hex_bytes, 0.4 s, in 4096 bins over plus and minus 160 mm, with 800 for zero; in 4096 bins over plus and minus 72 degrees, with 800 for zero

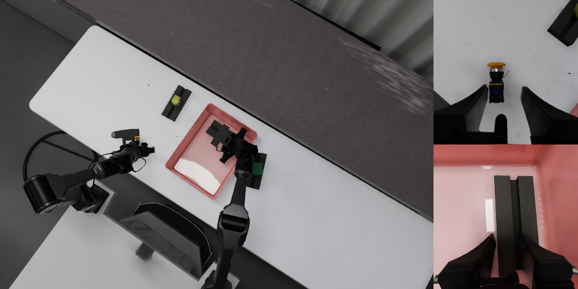R 40 1278 254, -26 91 33, 57 -13 81, 35. L -320 1233 228, -4 91 42, 99 -1 11, 51. Camera 1303, 0 98 19, 100 0 0

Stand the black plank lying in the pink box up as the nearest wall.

8077FA7FE7FB803801A907ED8B68057BD7CE7FD7C4
